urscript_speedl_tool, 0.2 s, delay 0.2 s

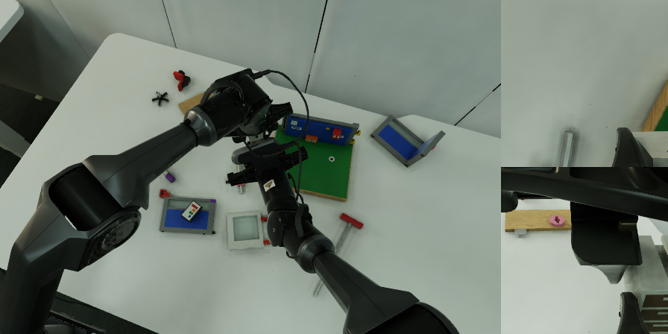R 17 616 321, -21 38 90, 94 -18 29, 34. L 5 613 358, 7 94 32, 95 -17 28, 44. Camera 733, 0 92 40, 100 0 0

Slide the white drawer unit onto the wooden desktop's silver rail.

speedl(in_tool([0.000, 0.000, 0.000, 0.00, 0.00, 0.00]), a=5) # right
rq_move(255) # right
speedl(in_tool([0.004, -0.006, -0.117, 0.00, 0.00, 0.00]), a=5) # left
rq_move(142) # left
